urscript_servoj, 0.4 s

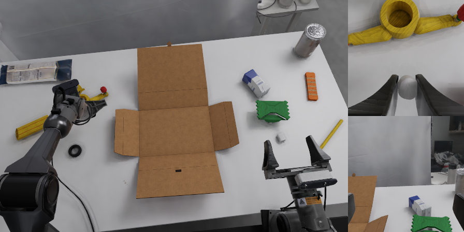R joints 15 -1 -1 4 6 -2, 188 -299 233, 100 0 4, 0 -100 -6, 105. L joints -7 105 -73 12 40 -32, 429 276 80, 38 11 -92, 27 -96 0, 16. Camera -2 3 875, 43 -3 -90, -12 -99 -3
servoj([0.2550, -0.0140, -0.0097, 0.0727, 0.1069, -0.0323]) # right
rq_move(0) # right
servoj([-0.1249, 1.8390, -1.2671, 0.2167, 0.7009, -0.5577]) # left
rq_move(216) # left

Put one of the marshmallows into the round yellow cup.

servoj([-0.1013, 1.9934, -1.5050, 0.2986, 0.7732, -0.7143]) # left
rq_move(220) # left
